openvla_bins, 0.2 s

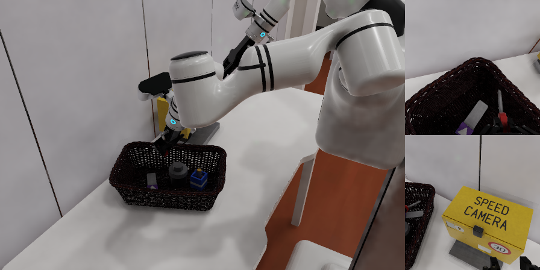R 67 -203 1144, -60 66 46, -2 -59 81, 35. L -105 43 997, -29 55 78, 71 -43 56, 10. Camera 731, 0 -81 -58

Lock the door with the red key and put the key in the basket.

128 128 128 128 128 128 148 120 135 132 127 134 132 0
